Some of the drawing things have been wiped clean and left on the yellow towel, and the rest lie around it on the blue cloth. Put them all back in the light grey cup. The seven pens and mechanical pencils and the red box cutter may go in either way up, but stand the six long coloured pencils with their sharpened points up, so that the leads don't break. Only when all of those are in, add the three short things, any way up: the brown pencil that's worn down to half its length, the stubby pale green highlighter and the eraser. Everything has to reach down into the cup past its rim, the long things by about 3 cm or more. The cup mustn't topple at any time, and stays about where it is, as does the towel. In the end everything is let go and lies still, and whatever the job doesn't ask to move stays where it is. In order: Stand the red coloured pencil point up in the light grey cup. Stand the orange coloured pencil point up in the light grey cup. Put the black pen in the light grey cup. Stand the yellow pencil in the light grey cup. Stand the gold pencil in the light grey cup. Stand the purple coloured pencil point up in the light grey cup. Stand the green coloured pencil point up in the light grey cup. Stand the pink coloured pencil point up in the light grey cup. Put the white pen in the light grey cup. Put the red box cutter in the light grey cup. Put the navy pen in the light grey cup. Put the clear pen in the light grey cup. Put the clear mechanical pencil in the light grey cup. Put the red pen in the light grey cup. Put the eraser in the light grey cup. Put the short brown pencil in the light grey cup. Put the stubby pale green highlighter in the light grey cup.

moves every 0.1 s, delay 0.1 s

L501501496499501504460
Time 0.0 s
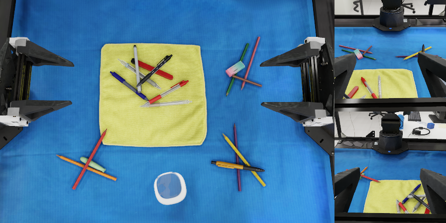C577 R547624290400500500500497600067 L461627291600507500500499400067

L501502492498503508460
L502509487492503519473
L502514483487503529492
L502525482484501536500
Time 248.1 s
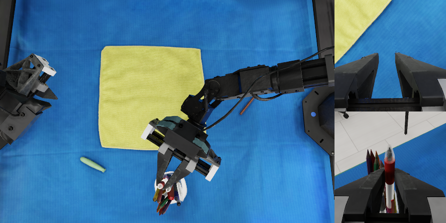C577 R502653246454542422415503552008 L443659290536593500433526430017

R502538502499501496492
R502529501499501497492
R503523501499501497492
R503516502500501497492
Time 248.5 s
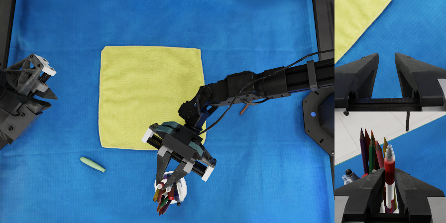C577 R502661246454541422415504552008 L443659290536593500433526430017

R503512502500501497492
R504511502500501497492
R504511501500501497492
R504510501500500497492
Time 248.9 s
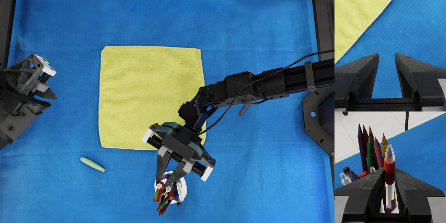C577 R502662246453542422415504553008 L443659290536593500433526430017

R504509501500500497492
R503507501
R502506501
R501504501
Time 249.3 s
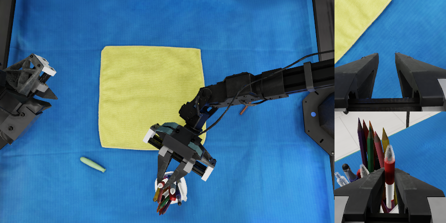C577 R502664246454543422415505553008 L443659290536593500433526430017

hold
hold
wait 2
R500500500500500500514
R500499499500500500511
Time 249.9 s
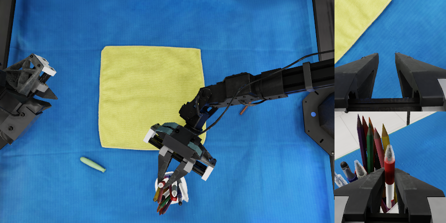C577 R502664246454543422415506553010 L443659290536593500433526430017

R500499500500500500508
hold
hold
hold
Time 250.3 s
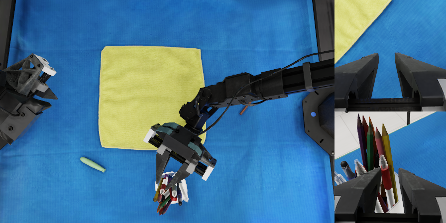C577 R502664246454543422415506553018 L443659290536593500433526430017

R503495506
R507490511
R518486526507495496500
R528481539514490493500
R533487546523484491522
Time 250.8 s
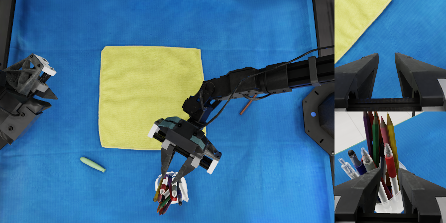C577 R509663253462551423413510549018 L443659290536593500433526430017

R533491548529481490522
R534499547533480490512
R535502548534481491500
R535506548534483493500
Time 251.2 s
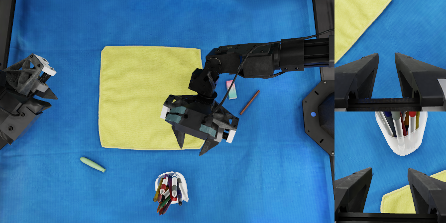C577 R522664269489579440405510530039 L443659290536593500433526430017

R534508549535484494500
R534513548535484495500
R535517545535484496500
R535522542536484498500
